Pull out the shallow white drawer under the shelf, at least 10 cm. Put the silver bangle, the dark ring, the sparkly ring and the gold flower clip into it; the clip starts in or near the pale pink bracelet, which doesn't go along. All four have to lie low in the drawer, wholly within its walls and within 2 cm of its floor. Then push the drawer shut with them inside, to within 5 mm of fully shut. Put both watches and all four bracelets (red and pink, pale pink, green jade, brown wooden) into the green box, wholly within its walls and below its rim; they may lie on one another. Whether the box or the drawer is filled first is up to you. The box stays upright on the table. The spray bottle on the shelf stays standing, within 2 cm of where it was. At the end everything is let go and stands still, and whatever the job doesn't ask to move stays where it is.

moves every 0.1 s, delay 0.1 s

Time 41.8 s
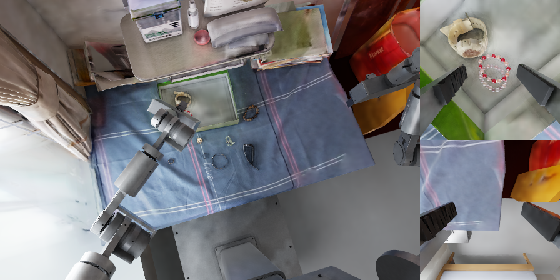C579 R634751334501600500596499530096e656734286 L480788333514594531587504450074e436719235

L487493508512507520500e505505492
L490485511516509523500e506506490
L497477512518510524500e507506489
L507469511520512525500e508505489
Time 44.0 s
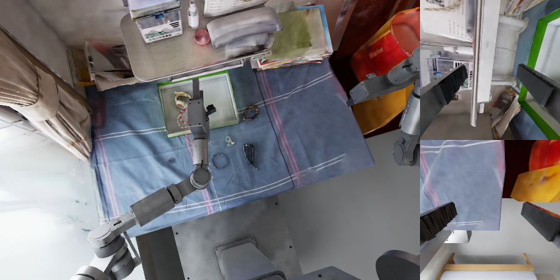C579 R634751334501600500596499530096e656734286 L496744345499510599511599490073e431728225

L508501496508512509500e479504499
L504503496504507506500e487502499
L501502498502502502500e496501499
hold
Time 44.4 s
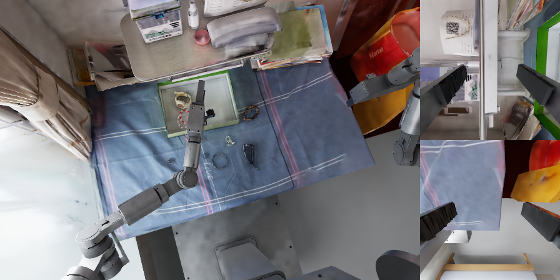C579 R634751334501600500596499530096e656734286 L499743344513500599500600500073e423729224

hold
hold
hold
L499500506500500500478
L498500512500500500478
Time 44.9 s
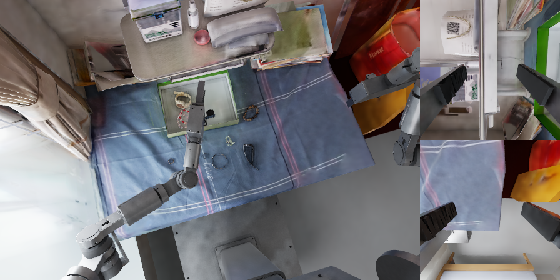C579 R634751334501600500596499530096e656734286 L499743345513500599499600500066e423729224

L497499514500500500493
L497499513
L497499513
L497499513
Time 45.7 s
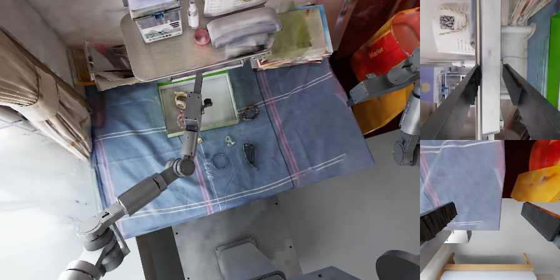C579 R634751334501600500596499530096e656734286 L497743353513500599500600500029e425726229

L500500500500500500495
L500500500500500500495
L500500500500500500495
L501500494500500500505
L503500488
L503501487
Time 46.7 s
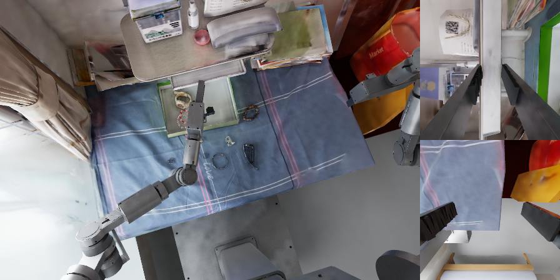C579 R634751334501600500596499530096e656734286 L499743346514500599500600500027e423729225

L502501491
L503500488
L503500487
L503501487
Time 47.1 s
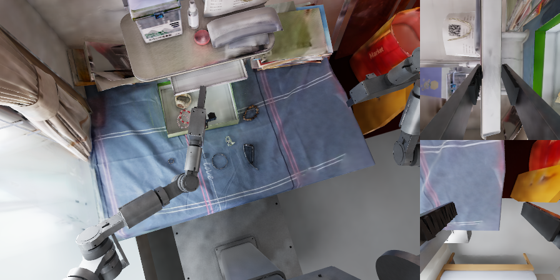C579 R634751334501600500596499530096e656734286 L500743341514500599500600500027e423731222

L503500487
L503500487
L502501492
L502500492
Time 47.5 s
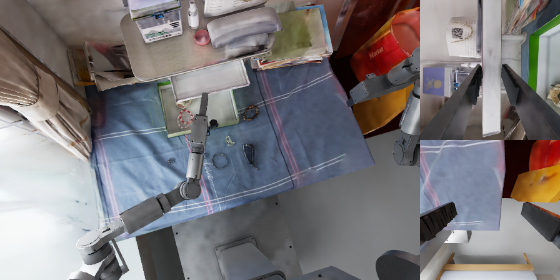C579 R634751334501600500596499530096e656734286 L502743336514500599500600500027e423732219

L503500489
L503500489
L502500490
L502501490
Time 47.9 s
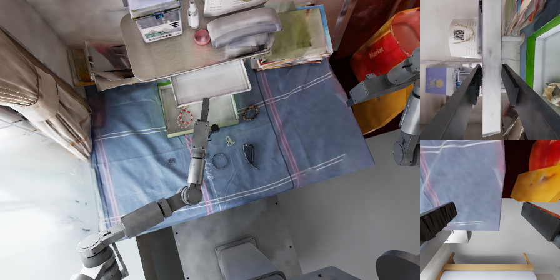C579 R634751334501600500596499530096e656734286 L503743331514500599500600500027e423734217

L502500491
L501500493
L501500494
L501500494
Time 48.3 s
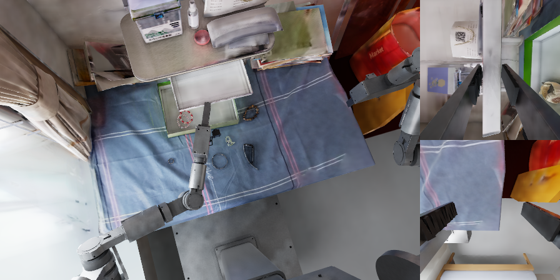C579 R634751334501600500596499530096e656734286 L504743327514500599500600500027e422735215

L501500496
L500500498500500500519
L499500500500500500519
L500500500500500500505
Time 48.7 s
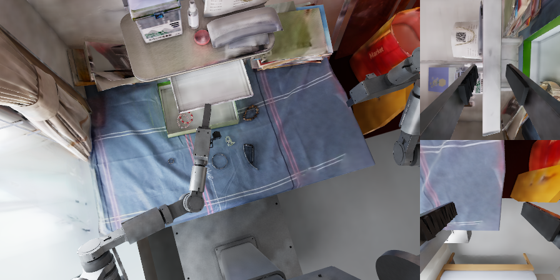C579 R634751334501600500596499530096e656734286 L504743326514500599500600500043e422735214

hold
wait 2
L500499498
L501499496
L501499496
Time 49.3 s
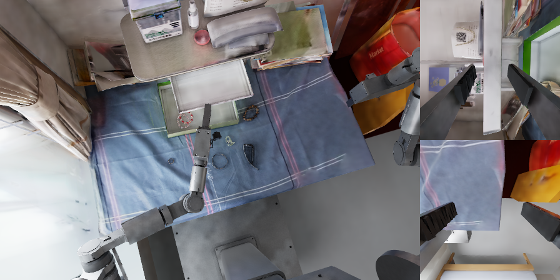C579 R634751334501600500596499530096e656734286 L504743325514500599500600500046e422735213

L501499496
L501499497
L501499497
L501500497
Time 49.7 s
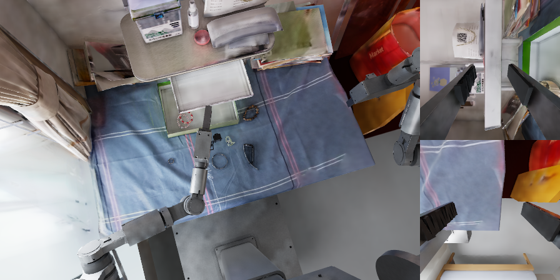C579 R634751334501600500596499530096e656734286 L504743324514500599500600500046e422736212

L500500498
L500499498
L501499498
L501499498
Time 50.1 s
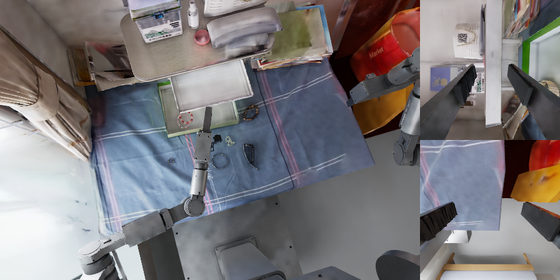C579 R634751334501600500596499530096e656734286 L505742323514500599500600500046e422736212

L501499497
L501500497
L500500498
L500499498
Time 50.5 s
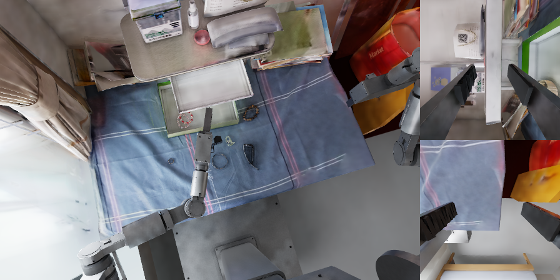C579 R634751334501600500596499530096e656734286 L505742322514500599500600500046e422736211

L501499498
L501500498
L500500498
hold
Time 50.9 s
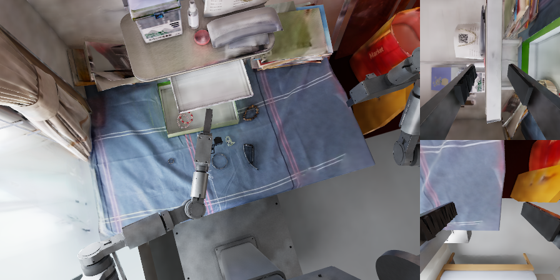C579 R634751334501600500596499530096e656734286 L505742321514500599500600500046e422736211

hold
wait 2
L499500501499498499500e504500499
L494503501494492497500e515500497
L490509499488486496500e527499494
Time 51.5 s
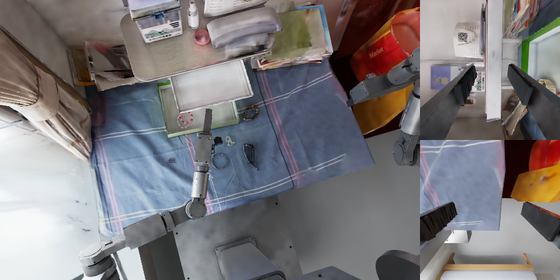C579 R634751334501600500596499530096e656734286 L504742321510502599501600498046e425736210

L491518493482483495500e537498491
L494528482476483495500e542496488
L501535471473486496500e542494486
L509535464473490497500e539493487
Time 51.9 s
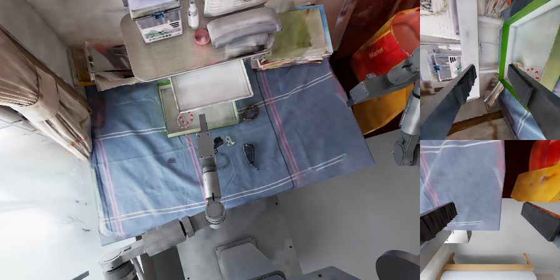C579 R634751334501600500596499530096e656734286 L500753316486533593510594468046e439735206

L512528465477494498500e531493490
L511515476486497499500e519495493
L504505491495499499500e508498497
L501501498
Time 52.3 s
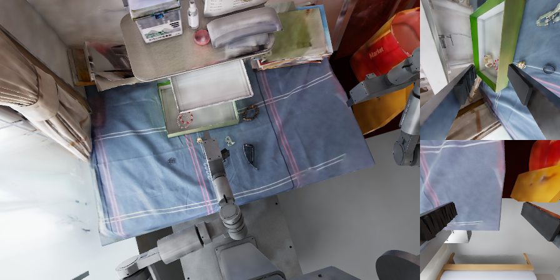C579 R634751334501600500596499530096e656734286 L503762304480557579516582445046e451733202

hold
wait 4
L498504501498499500500e502499502
L491512505494497500500e503496507
L483522509488495499500e503494514
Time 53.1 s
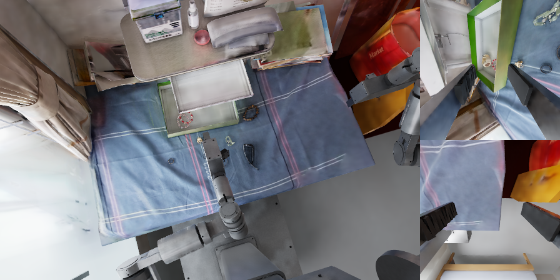C579 R634751334501600500596499530096e656734286 L502764304479560577517580442046e451732203

L479530509483493498500e504491519
L479533505479492496500e506488523
L484533499476493493500e506486524
L491531493475494491500e506485525
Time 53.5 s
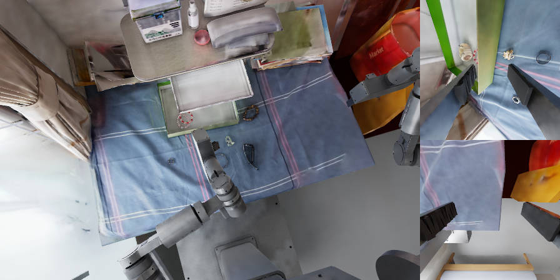C579 R634751334501600500596499530096e656734286 L493779306476581553527558423046e453728211

L500526487475494489500e506483525
L509518484477496488500e506483524
L516510482479498488500e506484521
L518504483482498488500e505485517
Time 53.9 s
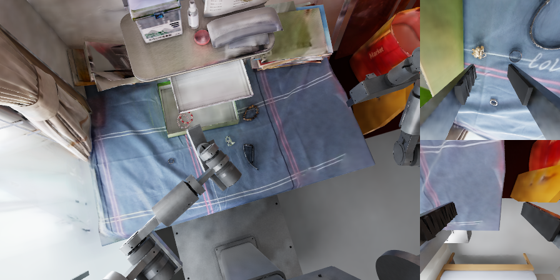C579 R634751334501600500596499530096e656734286 L495790299488598517539520410046e456721221

L517499487487499490500e504489512
L511498492493500495500e502494507
L504499498e500498502
hold
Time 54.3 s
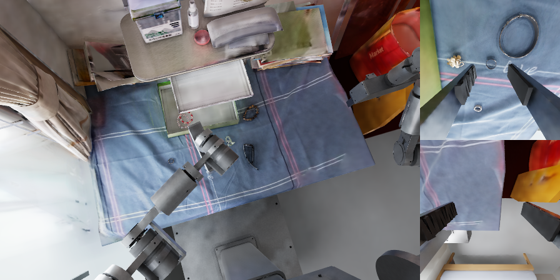C579 R634751334501600500596499530096e656734286 L501790294500600500541500409046e457717226

hold
hold
hold
L500505500500500500490
L500509500500500500490
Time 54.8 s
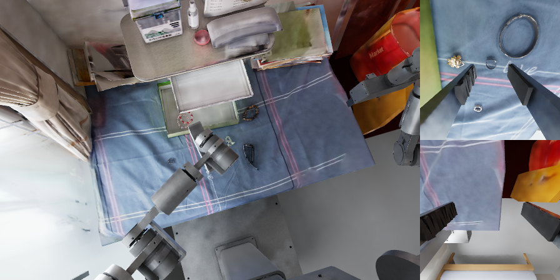C579 R634751334501600500596499530096e656734286 L501791294500600500541500409043e457717227

L500509500
L500509500e491501505
L499508500e489501506
L497507502
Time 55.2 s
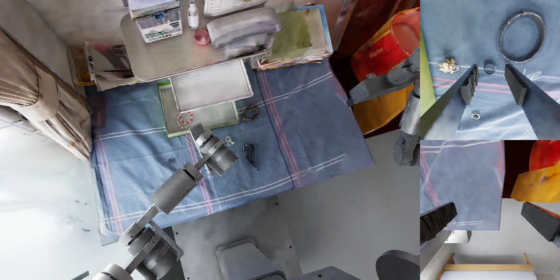C579 R634751334501600500596499530096e656734286 L501794294500600500541500409038e456717227

L499507500
L500506500
L500504500
L500502500500500500463e493500504
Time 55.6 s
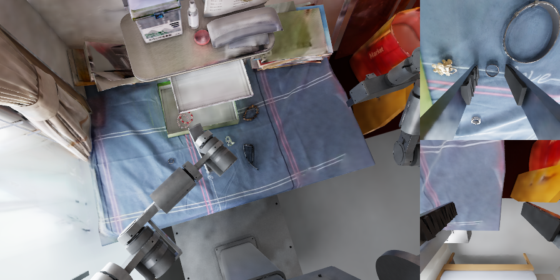C579 R634751334501600500596499530096e656734286 L501797294500600500542500409038e455717228

L500501500500500500463e492501504
L498500501501500500483
L500500500500500500483
L499500500500500500483
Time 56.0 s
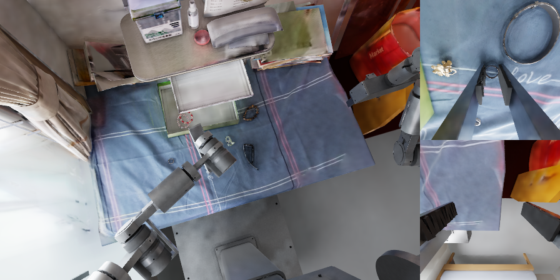C579 R634751334501600500596499530096e656734286 L501798294500600500541500409018e453717229

L500493500
L500489500
L500487501
L500490500
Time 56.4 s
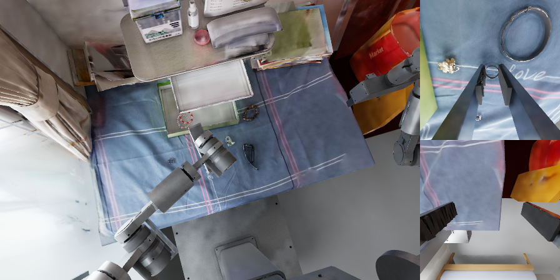C579 R634751334501600500596499530096e656734286 L501794294500600500541500409018e453717229

L500496500e494498506
Le494498506
L498500501
hold
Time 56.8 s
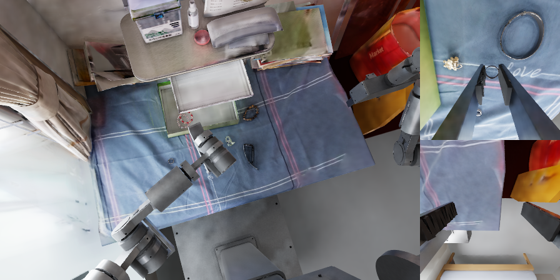C579 R634751334501600500596499530096e656734286 L501792294500600500541500409018e451716231

hold
L502486504e501494506
L507451513499502498490e500483519
L510411520500505496490e499469532
L509387518501508496490e497460538
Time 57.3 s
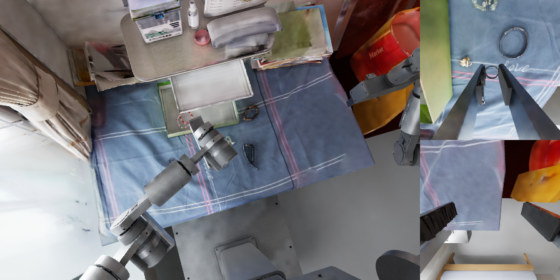C579 R634751334501600500596499530096e656734286 L502777297502600499539498408018e451711236

L503386510502511498490e497456537
L498403504503511500490e498461529
L497440500503507500490e499474517
L499478500502503500490e499491506
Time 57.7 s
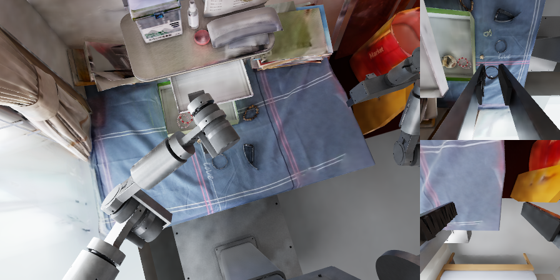C579 R634751334501600500596499530096e656734286 L503734300504600500525499403018e450695250

L500497501
hold
hold
hold
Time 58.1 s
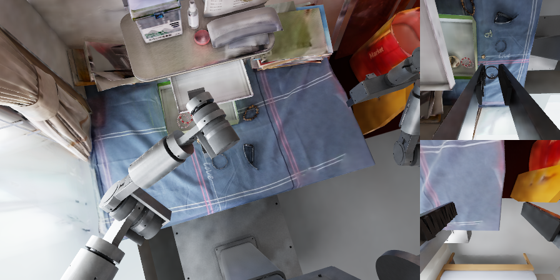C579 R634751334501600500596499530096e656734286 L503730300504600501524500403018e449693251

L497501511500498497490e497499502
L489506538501494492490e492498505
L477512564503490488490e487496509
L467517572504488488490e484495510
L465519562504490491490e486495509
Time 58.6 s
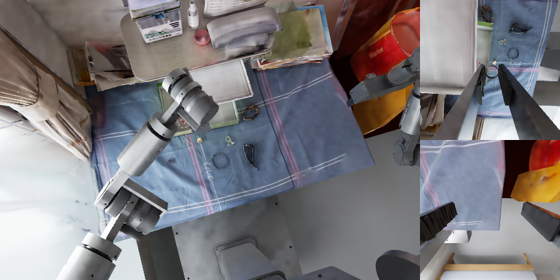C579 R634751334501600500596499530096e656734286 L496734321517598506534500406018e446692253

L475513538503494494490e490497506
L490505513501498498490e496499502
L498501502
hold
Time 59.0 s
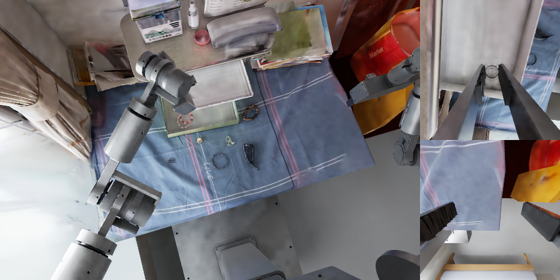C579 R634751334501600500596499530096e656734286 L488739334523597511541500409018e442691256

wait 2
L500502500
L500505500
L500506500
L499505500
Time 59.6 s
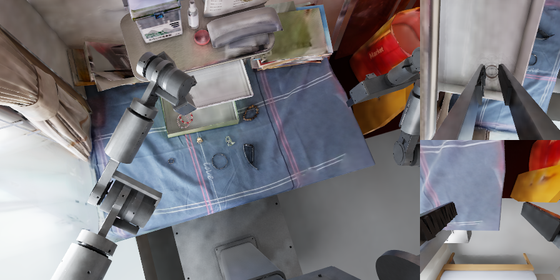C579 R634751334501600500596499530096e656734286 L488740335524597511541500409018e442692255

L499504499e492500502
L500504499e491500502
L498504501
L499503500
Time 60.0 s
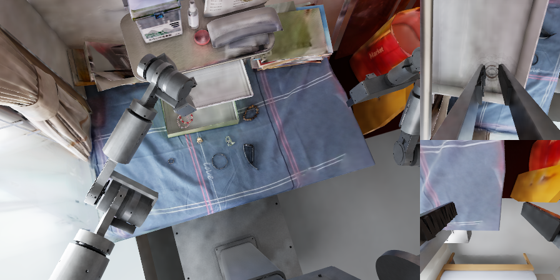C579 R634751334501600500596499530096e656734286 L488742334523597511541500409018e440692256

L500503500
L500503500
L500502500
Le493498503
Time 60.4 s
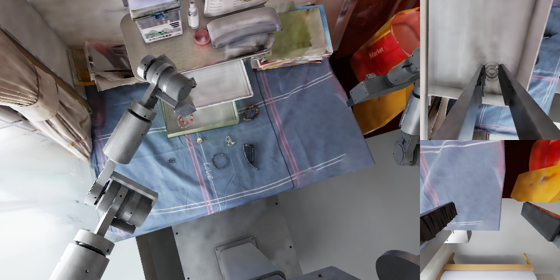C579 R634751334501600500596499530096e656734286 L488743334523597511541500409018e440693255

L500501500500500500514e493498503
L498501501500499500514
L500500500500500500505
hold
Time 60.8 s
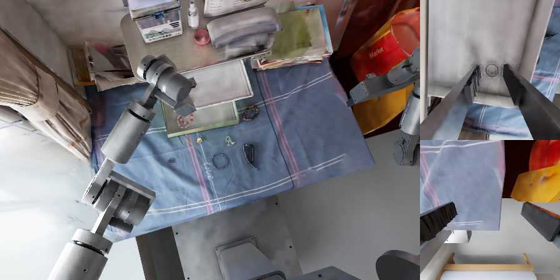C579 R634751334501600500596499530096e656734286 L488743335524597511541500409033e438692256

hold
hold
L500496500500500500506
L500492500500500500506
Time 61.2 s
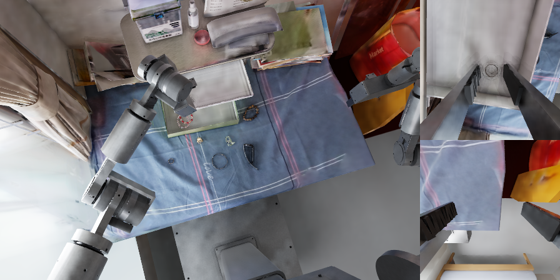C579 R634751334501600500596499530096e656734286 L488743334523597511541500409035e438692256

L500495500
hold
hold
hold
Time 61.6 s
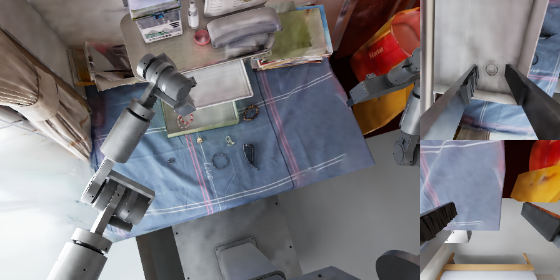C579 R634751334501600500596499530096e656734286 L488742334523597511541500409038e438692256

L497496497499499499500e498501500
L490484490497496498500e494505500
L480472484496494498500e489508499
L473468482497492497500e487510498
L472471483497492497500e488510498
